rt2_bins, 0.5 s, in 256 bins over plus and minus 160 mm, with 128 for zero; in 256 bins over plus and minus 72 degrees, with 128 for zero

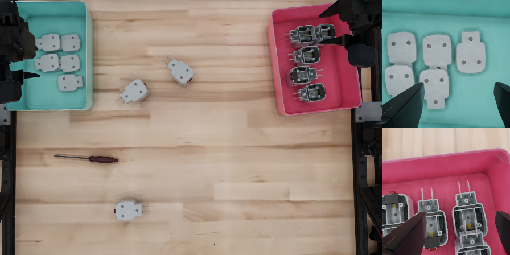R 222 -293 135, 3 51 -86, 100 -1 3, 51. L 161 320 118, 2 -27 -96, -100 -7 -1, 52. Camera -3 3 700, 4 -2 -100, -1 -100 2

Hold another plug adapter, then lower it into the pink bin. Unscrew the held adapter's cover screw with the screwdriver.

0 79 229 132 150 127 91 41 36 78 125 143 129 119 130
